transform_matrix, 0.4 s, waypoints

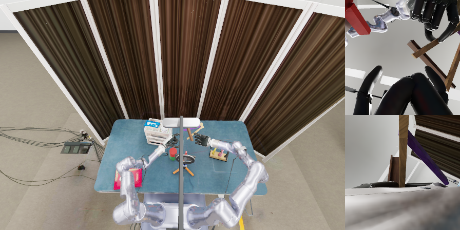R 498 -121 359, 39 72 57, 54 32 -78, 7, tips -11 100 105, -30 105 137, -31 74 86, -43 74 67, -58 71 57. L 447 -28 323, -29 -78 55, 96 -24 15, 66, tips 25 85 130, 44 137 145, 34 77 77, 47 83 63, 62 81 51. Camera -63 18 1289, 62 2 -79, 3 -100 0
right matrix: 0.743 0.540 0.395 0.498 -0.614 0.317 0.723 -0.121 0.265 -0.780 0.568 0.359; gripper: 0.007; thumb: -0.011 0.100 0.105; index: -0.030 0.105 0.137; middle: -0.031 0.074 0.086; ring: -0.043 0.074 0.067; little: -0.058 0.071 0.057
left matrix: -0.013 0.958 -0.285 0.447 -0.576 -0.241 -0.781 -0.028 -0.817 0.154 0.555 0.323; gripper: 0.066; thumb: 0.025 0.085 0.130; index: 0.044 0.137 0.145; middle: 0.034 0.077 0.077; ring: 0.047 0.083 0.063; little: 0.062 0.081 0.051

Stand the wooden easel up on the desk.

right matrix: 0.702 0.658 0.272 0.538 -0.387 0.032 0.921 -0.145 0.598 -0.752 0.278 0.293; gripper: 0.000; index: -0.030 0.104 0.136
left matrix: -0.012 0.958 -0.286 0.447 -0.576 -0.240 -0.781 -0.028 -0.817 0.155 0.555 0.323; gripper: 0.072
